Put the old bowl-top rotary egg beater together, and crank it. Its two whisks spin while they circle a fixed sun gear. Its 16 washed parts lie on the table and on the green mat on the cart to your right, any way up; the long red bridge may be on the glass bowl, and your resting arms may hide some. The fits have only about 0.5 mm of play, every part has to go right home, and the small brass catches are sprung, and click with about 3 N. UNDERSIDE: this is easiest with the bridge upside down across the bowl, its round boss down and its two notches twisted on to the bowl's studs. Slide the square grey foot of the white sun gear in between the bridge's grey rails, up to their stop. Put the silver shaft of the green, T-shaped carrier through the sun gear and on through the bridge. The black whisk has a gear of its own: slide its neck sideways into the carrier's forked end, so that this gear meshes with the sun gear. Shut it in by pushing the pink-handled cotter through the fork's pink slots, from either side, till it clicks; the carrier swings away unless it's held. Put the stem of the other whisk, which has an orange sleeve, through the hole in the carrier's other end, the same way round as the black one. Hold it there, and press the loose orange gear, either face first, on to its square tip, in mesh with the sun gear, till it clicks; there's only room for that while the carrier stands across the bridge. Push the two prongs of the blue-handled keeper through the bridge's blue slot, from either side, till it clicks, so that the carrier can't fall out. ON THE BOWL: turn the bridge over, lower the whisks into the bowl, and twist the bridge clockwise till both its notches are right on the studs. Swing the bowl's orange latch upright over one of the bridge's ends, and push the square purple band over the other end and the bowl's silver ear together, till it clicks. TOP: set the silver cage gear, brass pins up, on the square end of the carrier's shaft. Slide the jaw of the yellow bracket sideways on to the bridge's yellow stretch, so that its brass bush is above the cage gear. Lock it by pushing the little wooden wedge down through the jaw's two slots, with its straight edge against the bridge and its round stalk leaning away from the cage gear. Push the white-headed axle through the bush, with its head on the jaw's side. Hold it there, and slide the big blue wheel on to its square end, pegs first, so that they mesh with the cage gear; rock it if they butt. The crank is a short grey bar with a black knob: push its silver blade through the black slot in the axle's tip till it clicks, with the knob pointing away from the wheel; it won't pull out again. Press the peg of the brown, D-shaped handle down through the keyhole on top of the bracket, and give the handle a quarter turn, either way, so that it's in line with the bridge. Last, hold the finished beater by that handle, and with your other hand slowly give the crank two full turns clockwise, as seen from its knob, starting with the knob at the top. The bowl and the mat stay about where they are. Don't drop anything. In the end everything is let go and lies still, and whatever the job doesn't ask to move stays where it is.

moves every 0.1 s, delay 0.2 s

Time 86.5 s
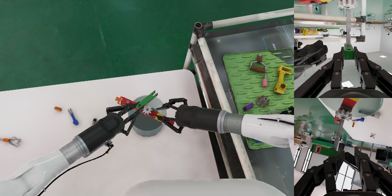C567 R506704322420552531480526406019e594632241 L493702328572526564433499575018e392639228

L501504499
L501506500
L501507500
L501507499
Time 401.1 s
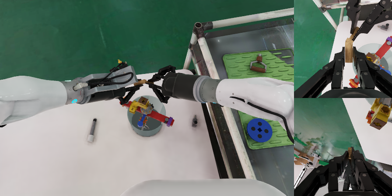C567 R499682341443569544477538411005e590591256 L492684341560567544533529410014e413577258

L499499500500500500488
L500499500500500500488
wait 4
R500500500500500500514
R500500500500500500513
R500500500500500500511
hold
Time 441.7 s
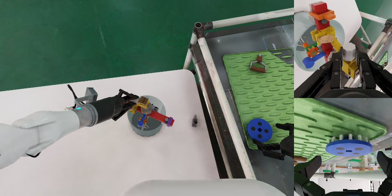C567 R599709307460570559418501443096e622596217 L487712338552569550531430564021e406600257

R499502499
hold
hold
hold
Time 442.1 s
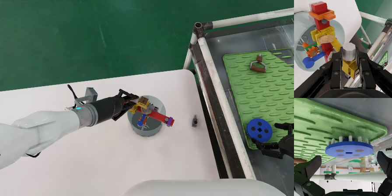C567 R599710307460570558418500443096e621596219 L487712338552569550531430564021e406600257

hold
R499501502
R498501504500500499500
R496504506
R496506507
R496507506
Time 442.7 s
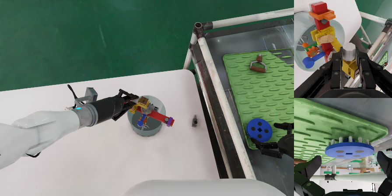C567 R599710308460571559417500444096e621597219 L487712338552569550531430564021e406600257

R499505504
R499504503
R498505504
R496505505
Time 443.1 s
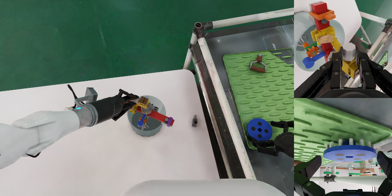C567 R598712310460571558417500444096e620598221 L487712338552569550531430564021e406600257

R497505505
R499504503
R500502502
hold
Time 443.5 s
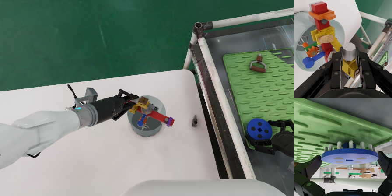C567 R596714311460571558418500443096e619599223 L487712338552569550531430564021e406600257

hold
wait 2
R501500501500500500460
R501500500500500500460
R499500500500500500460
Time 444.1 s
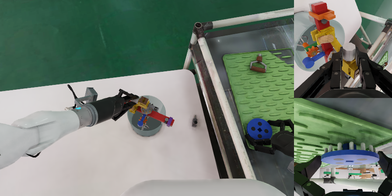C567 R596714312460571558418501443091e619600223 L487712338552569550531430564021e406600257

R499500500500500500460
R500499500501500500460
hold
hold
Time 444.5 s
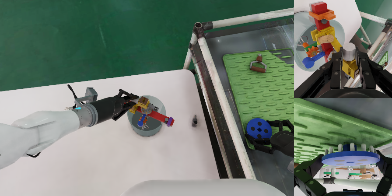C567 R596714312460571559418501443087e619600223 L487712338552569550531430564021e406600257

hold
hold
R500488502500502502490
R500476504500505503490
R499475513501510506490
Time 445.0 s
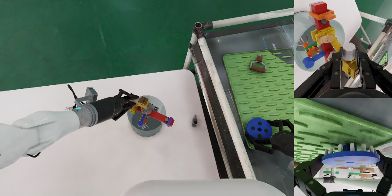C567 R596714312460570559417500444087e620599222 L487712338552569550531430564021e406600257

R497482519502514509490
R495487524501516511490
R493487527500517512490
R492488529499516511490
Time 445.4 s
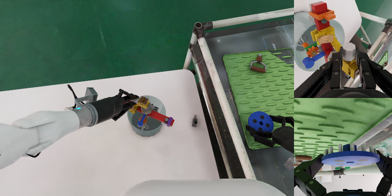C567 R595706317463566565410492457087e621595219 L487712338552569550531430564021e406600257

R490488532499516511490
R489486535499515511490
R487487533498515512490
R487488532497515511490
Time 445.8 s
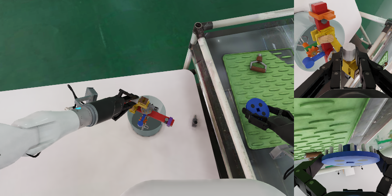C567 R592701329469562572405476480087e621595220 L487712338552569550531430564021e406600257

R485486533496515512490
R483486532496514512490
R483486531496513511490
R480488527494513512490
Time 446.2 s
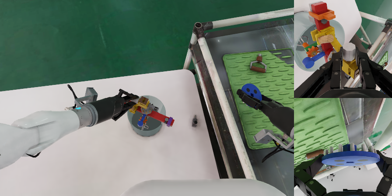C567 R588697341475561575409459503087e618594225 L487712338552569550531430564021e406600257

R478488524493513512490
R475487521493512512490
R474487518493511512490
R474485513493511512490
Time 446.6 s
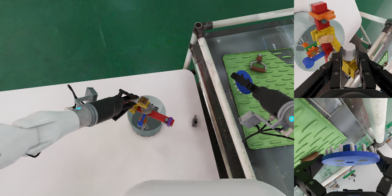C567 R581693351480564574420445526087e613590234 L487712338552569550531430564021e406600257

R474484510492511512490
R473484504492510512490
R471484500491510513490
R471485495490510514490
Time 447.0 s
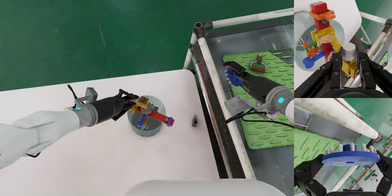C567 R571688355480569570437437545087e606582241 L487712338552569550531430564021e406600257

R471486493490510515490
R473493489490509514490
R473497488490509514490
R473504486490508514490
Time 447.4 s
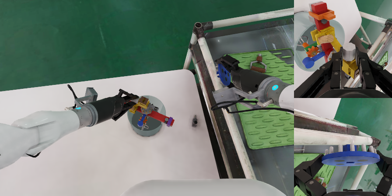C567 R560683352476574562457434562087e604580243 L487712338552569550531430564021e406600257

R472508486490508514490
R473515484488508514490
R473518483488507514490
R473519483489508514490
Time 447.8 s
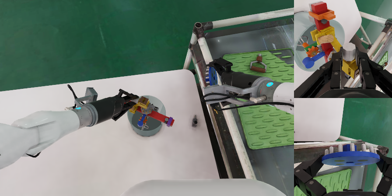C567 R550685346468578554479438576087e603581244 L487712338552569550531430564021e406600257

R475522482488508513490
R474522483488508513490
R474522484489508513490
R474524482488508513490
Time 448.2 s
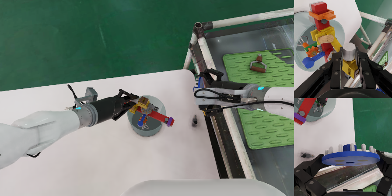C567 R540693339459579545499450587087e602588246 L487712338552569550531430564021e406600257

R475524482488509513490
R475523483488509514490
R475522483488509513490
R476521485488509513490
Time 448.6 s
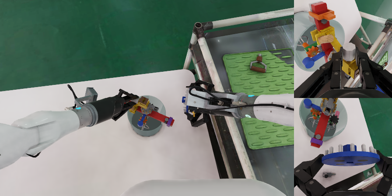C567 R531702332450578538519467593087e600596248 L487712338552569550531430564021e406600257

R476519486490508512490
R485513492493506508490
R487510494494506507490
R486508497494507508490
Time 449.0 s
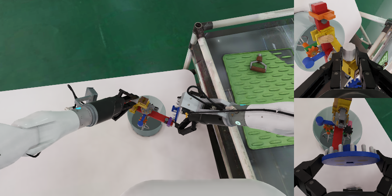C567 R522710326441574532534486593087e599605248 L487712338552569550531430564021e406600257

R486511495493506508490
R492506497496503505490
R491503500498501502490
R491503502499501501490
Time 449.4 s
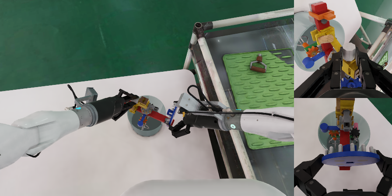C567 R518714324437571531542498591087e598611248 L487712338552569550531430564021e406600257

R491504503e495508502
R493505503499501501490
R493504503
R491504501499501502490
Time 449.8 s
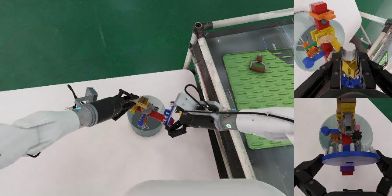C567 R515715325437571531544500590087e596613249 L487712338552569550531430564021e406600257

R491502501
R495501501
R498500502
R499500502
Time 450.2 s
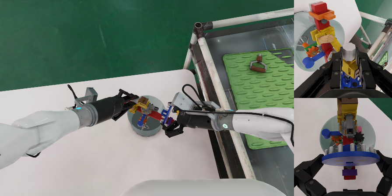C567 R513717325436570531545502589087e595615249 L487712338552569550531430564021e406600257

hold
R498499501
hold
hold
hold
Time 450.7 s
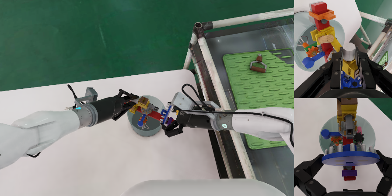C567 R513717325436570531545502589087e594615250 L487712338552569550531430564021e406600257

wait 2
R500499501
R499498501
R498498502
R497497502
R496498503
R495499503
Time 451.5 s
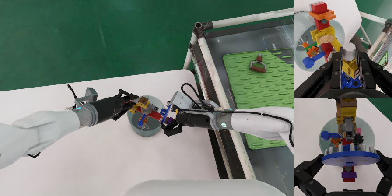C567 R512716326435570531545502589087e594615250 L487712338552569550531430564021e406600257

R496500502
R498500501
R499500501
R499500501
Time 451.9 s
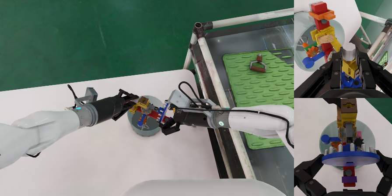C567 R510715327435570531545502589087e593615251 L487712338552569550531430564021e406600257

R499500501
R498500501
R496500502
R494500503
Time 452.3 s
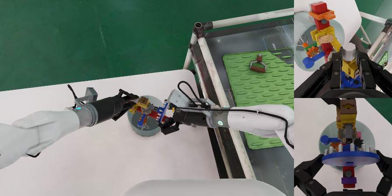C567 R510716327435570531545502589087e592615251 L487712338552569550531430564021e406600257

R494499503
R494499503
R494499504
R494499504
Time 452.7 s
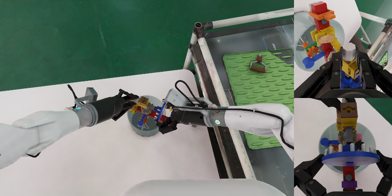C567 R508716328435570531545502589087e590616252 L487712338552569550531430564021e406600257

R494499503
R494499503
R494499503
R494499504
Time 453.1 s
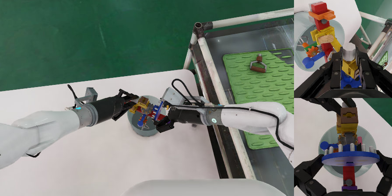C567 R505716329435570531545502589087e589616253 L487712338552569550531430564021e406600257

R493499504
R494499503
R494499503
R494499503
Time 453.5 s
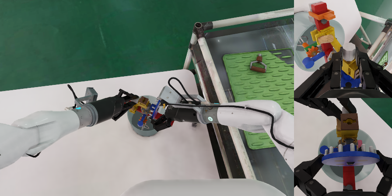C567 R503716330435570531545502589087e586616255 L487712338552569550531430564021e406600257

R494500503
R497500502
hold
hold
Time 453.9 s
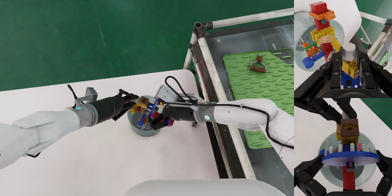C567 R501716331435570531545502589087e585616255 L487712338552569550531430564021e406600257

hold
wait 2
R500500500500500500514
R500500500500500500510
R500500500500500500509
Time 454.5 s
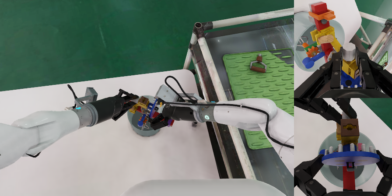C567 R501716331435570531545502589087e585616256 L487712338552569550531430564021e406600257

hold
hold
hold
hold
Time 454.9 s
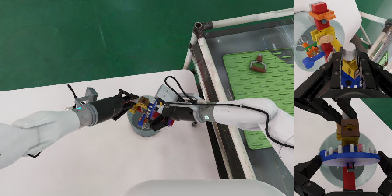C567 R501716331435570531545502589096e585616255 L487712338552569550531430564021e406600257

R505495498
R509490496
R514488495
R516489495
R511494497
R506498500
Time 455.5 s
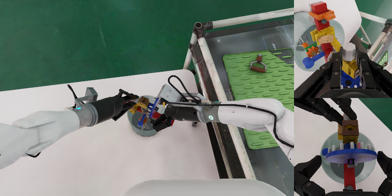C567 R503712330435569531545502589096e588613254 L487712338552569550531430564021e406600257

R502501499
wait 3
R510491495501499499500
R518481490502498499500
R521483492506493497460
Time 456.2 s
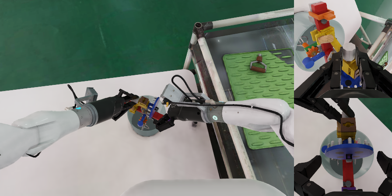C567 R505710328435570530544502590096e592611253 L487712338552569550531430564021e406600257

R519492494509487494460
R512497491509485494460
R508497491510485495462
R508499490510485495474
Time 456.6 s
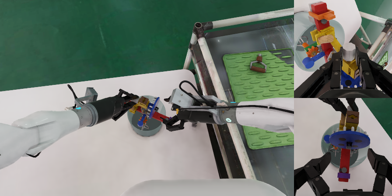C567 R512706325435571529532491594061e596608250 L487712338552569550531430564021e406600257

R508502489509486494486
R505502489508485494500
R503502489509484495500
R502501490509485495500
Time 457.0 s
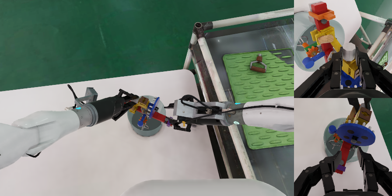C567 R516706321435572525509475596030e597608249 L487712338552569550531430564021e406600257

R501504487508485495500
R501505487508484495500
R500504489509484495500
R498505487508484495500
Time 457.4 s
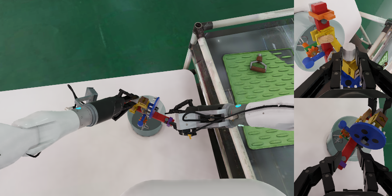C567 R517707317436574520485462591030e597608250 L487712338552569550531430564021e406600257

R498505487508484495500
R499505488508483495500
R499505489508483496500
R498505489508484496500
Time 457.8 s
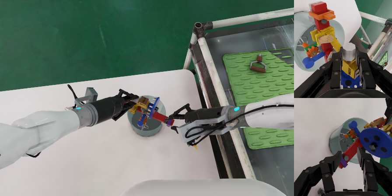C567 R518709312438577515461453580030e596609250 L487712338552569550531430564021e406600257

R498506488508484496500
R498507488508483495500
R498507489508483495500
R498506489508483496500
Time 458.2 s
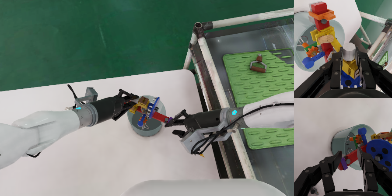C567 R519712308440579510441448561030e595609251 L487712338552569550531430564021e406600257

R498506489508483496500
R498506490507483496500
R498506490507483496500
R498506492508483496500e494505503
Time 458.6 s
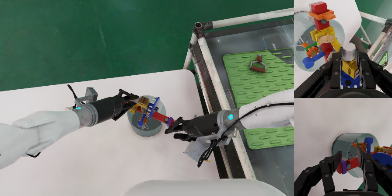C567 R519715304443582505425446538030e593609252 L487712338552569550531430564021e406600257

R499506491508483496500
R498508489507482496500
R498508489507482496500
R498508491507483496500
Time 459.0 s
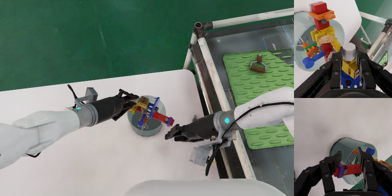C567 R520718300448586501415448509030e591610254 L487712338552569550531430564021e406600257

R499508491507483496500
R500508493507482496500
R499507493507482496500
R500507493506483496500
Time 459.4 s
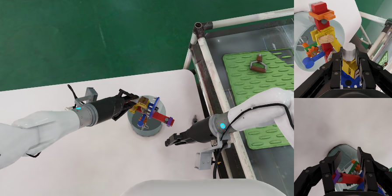C567 R520721297453588498413454481030e588610255 L487712338552569550531430564021e406600257

R500508492506482497500
R500508493506482497500
R500509493506482496500
R500510492506482496500
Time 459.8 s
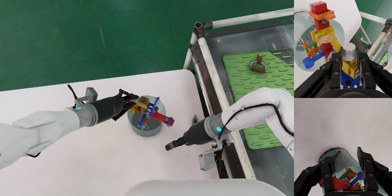C567 R521723295458591495418460459030e586610257 L487712338552569550531430564021e406600257

R499509493507482497500
R500508495507482497500
R501509494506482496500
R501510495506482496500
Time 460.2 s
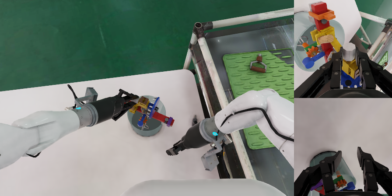C567 R521727292464593494430469436030e584610258 L487712338552569550531430564021e406600257

R499509496506481497500
R500509497506482497500
R500509495506482497500
R501510495506481496500
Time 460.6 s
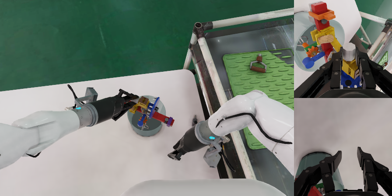C567 R523730291470595494448478417030e581611259 L487712338552569550531430564021e406600257

R502511496505482496500e495508500
R501510496505482497500e495509500
R500510495505482497500
R501510496506481497500
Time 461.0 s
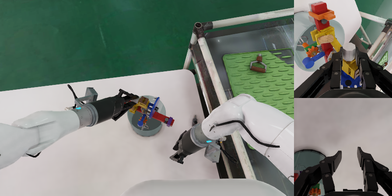C567 R524735290477597495474489404030e579612259 L487712338552569550531430564021e406600257

R502511498506481497500
R504512498505482496500
R504511498505482496500
R502511498505482497500
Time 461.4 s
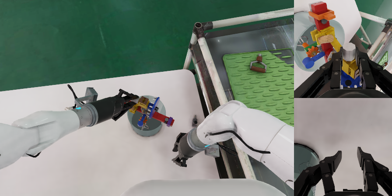C567 R526738289482598498496497400030e578613259 L487712338552569550531430564021e406600257

R503511499506482496500
R504512501506482496500
R503511501506481496500e498509498
R505512503506482496500
